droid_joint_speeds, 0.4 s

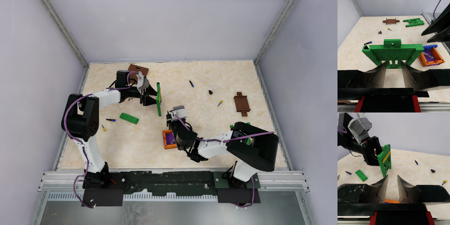R joints 65 95 30 67 49 -1, 285 -11 160, 96 27 0, 27 -96 -2, 28. L joints -13 114 69 3 73 41, 390 60 119, 0 -98 -17, -100 0 0, 44. Camera -108 -19 862, 48 3 -88, 0 -100 -3

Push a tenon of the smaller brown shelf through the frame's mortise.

[-0.12, -0.48, -0.25, -0.47, -0.07, 0.18, 0.09, 0.00, 0.00, 0.00, 0.00, 0.00, 0.00, 0.64]
